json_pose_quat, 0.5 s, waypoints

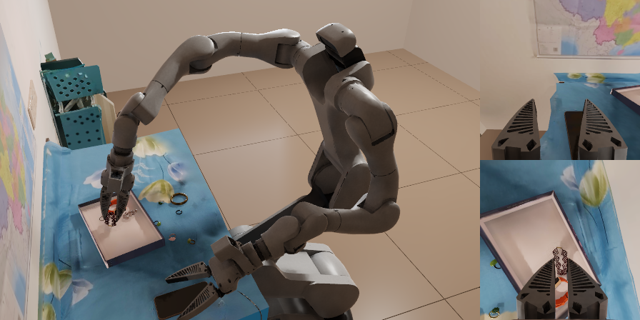R 541 -105 43, 29 5 -96, 92 -28 26, 30. L 423 336 95, 93 0 -38, 0 -100 0, 119. Base. Camera 525 1131 1060, -27 -78 -56, -94 33 0
{"right": {"position": [0.541, -0.105, 0.043], "rotation": [0.066, 0.788, 0.598, 0.131], "gripper": 0.030}, "left": {"position": [0.423, 0.336, 0.095], "rotation": [0.002, -0.830, -0.002, -0.558], "gripper": 0.119}, "base": [0.000, 0.000, 0.000]}

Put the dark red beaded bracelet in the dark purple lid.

{"right": {"position": [0.543, -0.104, 0.030], "rotation": [0.066, 0.789, 0.597, 0.131], "gripper": 0.043}, "left": {"position": [0.423, 0.336, 0.096], "rotation": [0.002, -0.830, -0.002, -0.557]}}
